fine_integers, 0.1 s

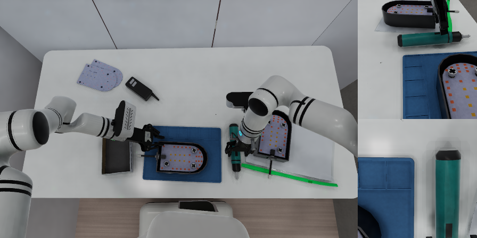R 275 -173 63, -22 0 -97, 2 -100 0, 49. L 311 91 69, -3 -71 -71, -100 3 1, 17. Camera 157 -2 852, 28 4 -96, 2 -100 -3
27523,-17308,6314,-31204,-357,3548,4924,31106,9141,6948,17281,-17821,7092,1695

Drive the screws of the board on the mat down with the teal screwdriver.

28390,-17328,4758,-31236,-182,3571,4962,31168,8460,6242,17296,-17793,7101,1638
